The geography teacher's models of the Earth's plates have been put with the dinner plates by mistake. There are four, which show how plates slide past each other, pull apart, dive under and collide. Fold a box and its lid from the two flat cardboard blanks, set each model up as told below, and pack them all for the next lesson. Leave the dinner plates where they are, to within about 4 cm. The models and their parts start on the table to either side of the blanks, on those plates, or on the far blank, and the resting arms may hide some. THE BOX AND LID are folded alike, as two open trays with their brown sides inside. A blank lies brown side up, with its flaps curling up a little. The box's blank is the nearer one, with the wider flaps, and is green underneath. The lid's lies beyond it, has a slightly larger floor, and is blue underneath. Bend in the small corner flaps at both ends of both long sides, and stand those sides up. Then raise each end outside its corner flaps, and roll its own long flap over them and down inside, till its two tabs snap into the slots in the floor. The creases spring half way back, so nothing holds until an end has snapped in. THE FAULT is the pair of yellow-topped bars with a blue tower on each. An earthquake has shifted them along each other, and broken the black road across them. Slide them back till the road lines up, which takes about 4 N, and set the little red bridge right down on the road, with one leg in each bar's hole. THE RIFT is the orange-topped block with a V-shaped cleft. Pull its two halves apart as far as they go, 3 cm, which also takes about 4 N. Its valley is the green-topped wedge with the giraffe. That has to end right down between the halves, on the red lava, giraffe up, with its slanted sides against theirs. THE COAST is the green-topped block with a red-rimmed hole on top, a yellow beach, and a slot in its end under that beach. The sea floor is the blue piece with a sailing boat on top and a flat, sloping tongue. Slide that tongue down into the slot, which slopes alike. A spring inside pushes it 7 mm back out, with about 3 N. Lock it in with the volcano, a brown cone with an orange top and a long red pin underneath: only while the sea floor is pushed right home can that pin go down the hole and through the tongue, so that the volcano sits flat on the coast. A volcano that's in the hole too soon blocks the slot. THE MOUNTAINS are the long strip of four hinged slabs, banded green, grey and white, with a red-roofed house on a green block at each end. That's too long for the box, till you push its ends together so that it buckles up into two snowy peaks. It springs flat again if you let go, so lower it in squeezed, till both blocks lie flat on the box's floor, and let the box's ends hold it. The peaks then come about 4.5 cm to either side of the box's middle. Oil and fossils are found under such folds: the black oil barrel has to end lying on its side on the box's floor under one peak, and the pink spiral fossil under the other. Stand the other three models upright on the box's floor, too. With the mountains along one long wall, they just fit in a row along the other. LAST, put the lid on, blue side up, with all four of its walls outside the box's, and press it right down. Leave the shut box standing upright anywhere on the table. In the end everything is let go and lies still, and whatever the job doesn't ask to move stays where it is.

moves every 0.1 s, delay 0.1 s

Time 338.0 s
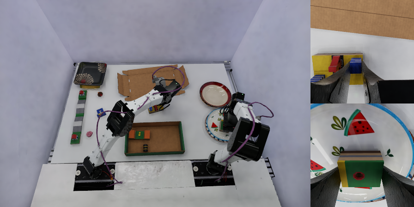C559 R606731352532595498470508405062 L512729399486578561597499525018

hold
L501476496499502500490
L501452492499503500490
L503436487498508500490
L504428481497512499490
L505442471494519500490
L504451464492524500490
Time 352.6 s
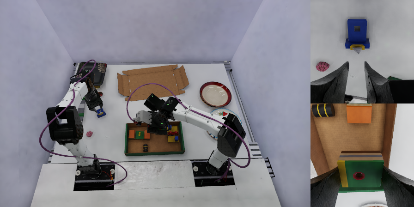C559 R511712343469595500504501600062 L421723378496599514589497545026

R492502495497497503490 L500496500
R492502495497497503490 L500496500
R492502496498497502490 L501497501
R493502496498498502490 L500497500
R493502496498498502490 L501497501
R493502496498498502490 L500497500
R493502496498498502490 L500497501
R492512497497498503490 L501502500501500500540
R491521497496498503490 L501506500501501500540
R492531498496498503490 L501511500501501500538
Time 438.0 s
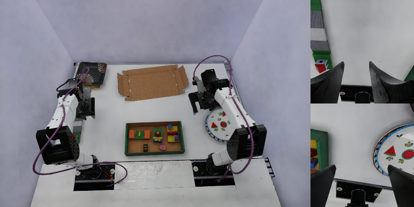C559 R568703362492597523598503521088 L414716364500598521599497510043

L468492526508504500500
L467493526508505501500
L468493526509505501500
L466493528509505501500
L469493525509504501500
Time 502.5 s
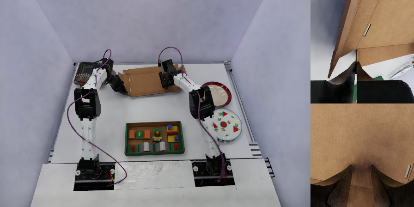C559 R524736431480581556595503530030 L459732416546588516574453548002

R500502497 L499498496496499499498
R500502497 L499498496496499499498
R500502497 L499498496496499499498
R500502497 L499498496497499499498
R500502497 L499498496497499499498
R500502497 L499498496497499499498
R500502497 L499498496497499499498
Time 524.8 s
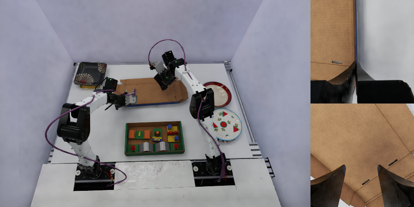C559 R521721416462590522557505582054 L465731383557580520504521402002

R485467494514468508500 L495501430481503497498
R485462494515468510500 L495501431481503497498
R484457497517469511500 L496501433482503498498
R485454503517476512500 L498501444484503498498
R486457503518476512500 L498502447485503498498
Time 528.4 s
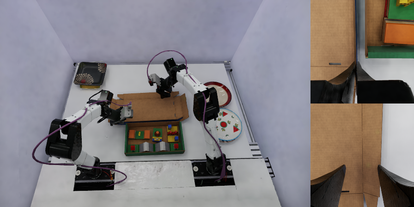C559 R515723406442581500499499600054 L462731357560580503502503400002

R495482508507499504500 L500501492496500500498
R495482508506499504500 L500501492496501500498
R495482508506499504500 L500501492496500500498
R495482508506499504500 L500501492496500500498
R495487513502499503500 L500501492496500500498
R495491519497498503500 L500501492496500500498
R495497523494498503500 L499501492496500500498
R499517517489498501500 L499501492496500500498
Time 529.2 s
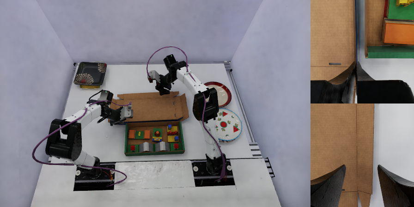C559 R511715413438578503497494600054 L462731357560580503502502400002

R508532501485499497500 L499501492496500500498
R511533493486500496500 L500501493496500500498
R509524492490501498500 L500501493497500500498
R505515495495500500500 L499501494497500500498
R504512499497500500500 L499501494497500500498
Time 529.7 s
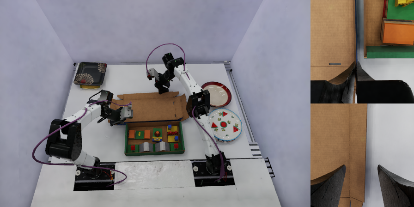C559 R512724412440580492496507600054 L462731356560580503502502400002

R503511503 L499501494497500501498
R502508506 L499501494497500500498
R502510506 L500501494497500500498
R502513505 L499501494497500501498
R502511505 L499501494497500500498
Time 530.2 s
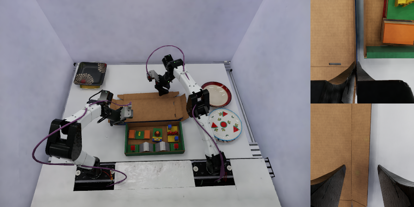C559 R512727412441580491496509600054 L462731356560580503502502400002

R502506505 L499501494497500500498
R501499507503501502500 L499501494497500500498
R502499507502501502500 L499501494497500500498
R502498506 L499501494497500501498
R502493507503501502500 L499501494497500501498
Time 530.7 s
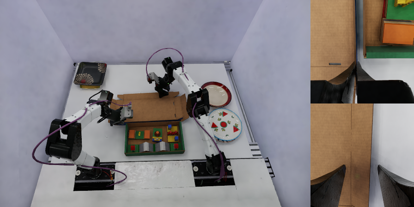C559 R512731411441580489496510599054 L462731356560580502502501400002

R501493507503501502500 L499501495
R501493507503501502500 L499501495
R502493506503501502500 L499501496
R502493506502501502500 L499501496
R502493505 L499501496
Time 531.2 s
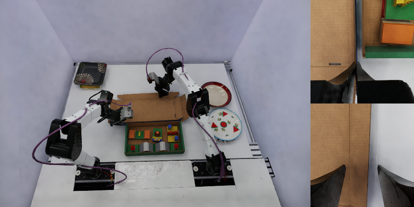C559 R512731412441580490496510599054 L462731356560580502502501400002

R502491506502501502500 L499501496
R502491506502501502500 L499501496
R502491506503501502500 L498501496
R502491506503501502500 L498501496
R502491506502501502500 L499501497
R502491506502501502500 L499501497
R502491505502501502500 L499501497
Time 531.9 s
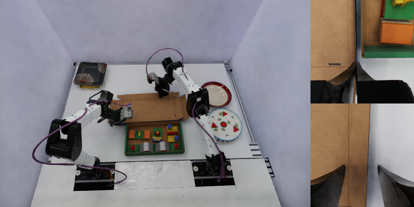C559 R512731412441580490496510599054 L462731356560580501502500400002

R502491506502501502500 L499501498
R502491506502501502500 L499501498
R502491506502501502500 L499501498
R502491506502501502500 L499501498
R502491506502501502500 L499501498
R502492505 L499501498
R501494504 L499501498
R501496502
R499496501
R499496500
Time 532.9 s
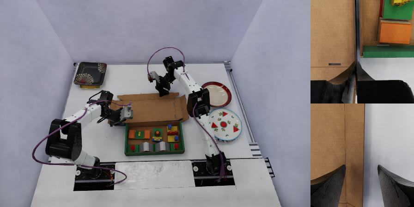C559 R513730413440579491497509600054 L462731355560580501502500400002

R499497500
R499498500
R500502499
R501505497500501500500 L500502498500500500498
R501509495 L500502498
R501508495499501500500 L500501498
R500504499
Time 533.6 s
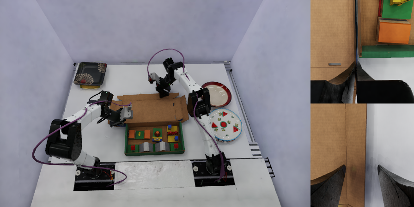C559 R514733411440580489497511599054 L462731354560580500502499400002

R499503500
R500505498500502500500
R501506497
R500502499
hold
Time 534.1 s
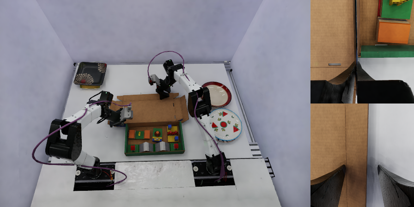C559 R514736410440579489497511599054 L462731354560580500502499400002

R500498500
R500498499
R500498499
hold
hold
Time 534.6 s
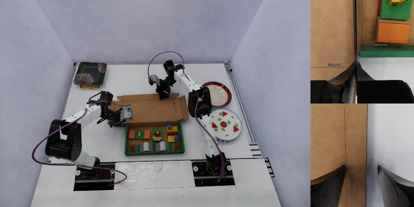C559 R514735411440579490498510599054 L462731354560580500502499400002

hold
hold
hold
hold
hold
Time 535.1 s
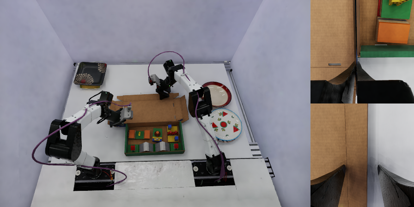C559 R514735410440579491498510599054 L462731354560580500502499400002

hold
hold
R501501496
R501501492
R501500490
R500496492
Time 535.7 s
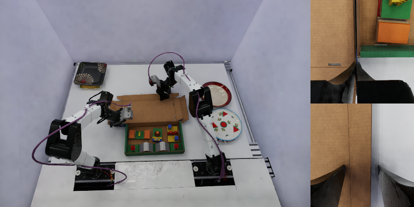C559 R515736408440579489499512599054 L462731354560580500502499400002

R498494494503500501500
R498495493504500501500
R497495493505500500500
R496495493505499500500
R495495494504499500500 L500500502
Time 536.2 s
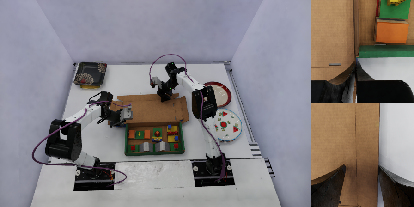C559 R516733405439579493500508600054 L462731354560580499501498400002

R495497492503499499500 L500500502
R495499489502499499500 L500500502
R496500488 L500500502
R496501489 L500500502
R495502491 L500500502
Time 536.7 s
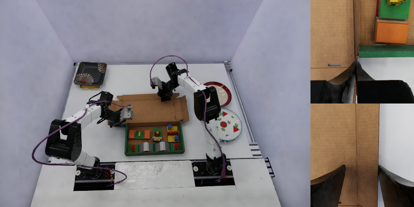C559 R516731405438578498500502600054 L462731354560580499501498400002

R496505491498499498500 L500500502
R496505491497499498500 L500500502
R496505491497499498500 L500500502
R496504490497499498500 L500500502
R496504490497499498500 L500500502
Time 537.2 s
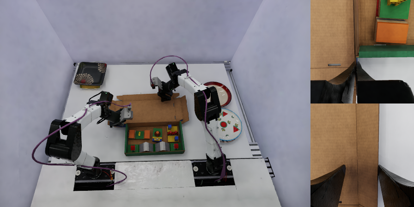C559 R516731405438579499500501600054 L462731354560580499501498400002

R496504491497499498500 L500500502
R496504491497499498500 L500500502
R496504490497499498500 L500500502
R495504490497499498500 L500500502
R496504490497499498500 L499500502
R495504491497499498500 L499500502
R496504491497498498500 L499500502
R496504490497498498500 L499500502
R495504490497498498500 L499500502
R495504490497498498500 L499500502
R496504490497498498500 L499500502
R496504491497498498500 L499500502
R495504491497498498500
R496504490497498498500
R495504490497498498500
R495504490497498498500
R495504490497498498500
R495504490497498498500
R495504490497498498460
R496503491497499499460
R496503492497499500460
R498503490496499500483 L502499501
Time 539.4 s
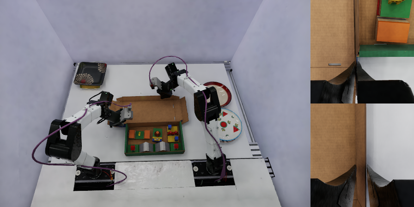C559 R515731405439579500500500600010 L462732354559581500502499400002

R499504491496499500490 L502499501
R500505495497500499500 L502499499
R500505496 L502499499
R500505496 L502499499
R500503496497500500499
R499502496496500500499
R499500496496500500499
R499499496496500500499
R499499496496500500499
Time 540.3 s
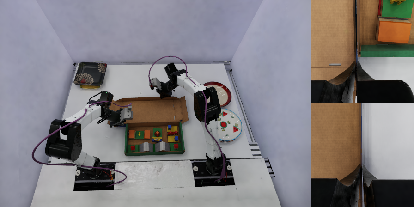C559 R515730404439579498499501600002 L462731354559581500502499400002

R499499496496500500499
R499500496496500500499
R499500497496500500499
R498500497496500500499
R498500497496500500499
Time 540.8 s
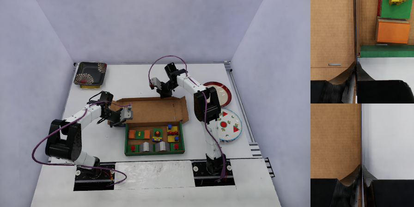C559 R515730403440580498499502600002 L462731354560580500502499400002

R498501497496500501499
R498502497497500501499
R498503497497500501499
R498503497497500501499
R498503497497500501499
R498503497497500501499
R498503497497500501499
R498503497497500501499
R498503497497500501499
R498503497497500501499
R498503497497500501499
R498502498497500501499
R498503498
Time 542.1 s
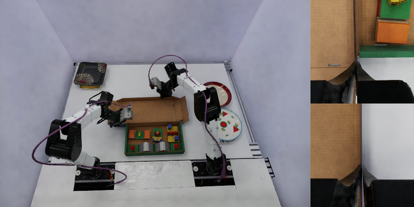C559 R515729403440580498499502600002 L462731354560580500502499400002

R498504498
R498505498
R498505498
R498505498
R498505498
R498505499
R499504499495500500499 L500499501500500500524
R500502500492500500499 L500497501500500500524
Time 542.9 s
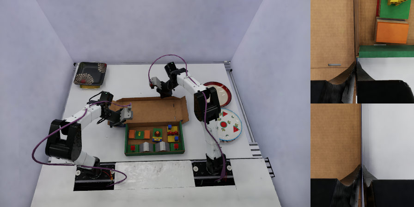C559 R515729403440580496499504600002 L462731354560580500502498400005

R500501501493500500499 L500497501500500500521
R502501499496500500499 L499500494
R505501498 L495489490496501501500
R505500499 L491476489497502501500
R505500499 L489467489495499502500
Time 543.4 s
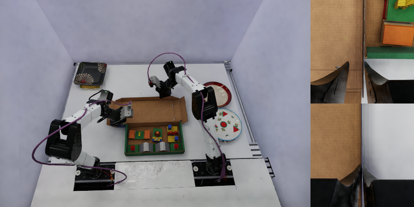C559 R514729403439579492499510600002 L463728356560580502503500400026

R506501500 L488463487494496503500
R507502501 L488470485491489507500
R508502501501499497499 L487479483487482510500
R508502502502499497499 L486490481482475514500
R508502502502499497499 L484497478478470517500
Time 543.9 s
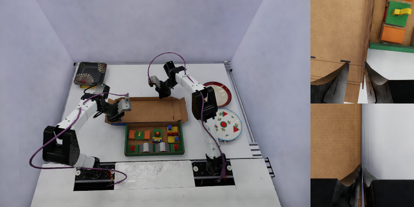C559 R513729402438578490500512599002 L460716358558581508518497402026

R508502503502499497499 L485502475477466518500
R508502503502499497499 L483503474477464519500
R508502503502499497499 L481503475479462519500
R507502504503499497499 L480502477482461518500
R507503504503499497499 L481501478485460518500
